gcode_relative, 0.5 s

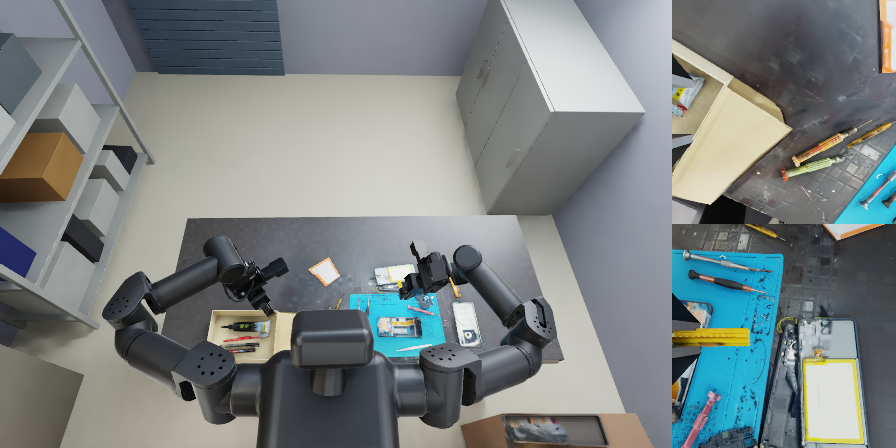R 359 -253 118, -2 33 -94, 13 -93 -33, 12. L 302 202 131, -15 -27 -95, -82 -50 27, 35. Camera -127 -1 1329, 54 -1 -84, 0 -100 2

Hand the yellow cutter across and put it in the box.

T1 G91 G1 X-22.8 Y128.2 Z14.0 A11.9 B1.7 C-3.6 S0.0
T2 G91 G1 X19.8 Y-67.0 Z20.8 A-8.3 B12.2 C24.0 S34.3
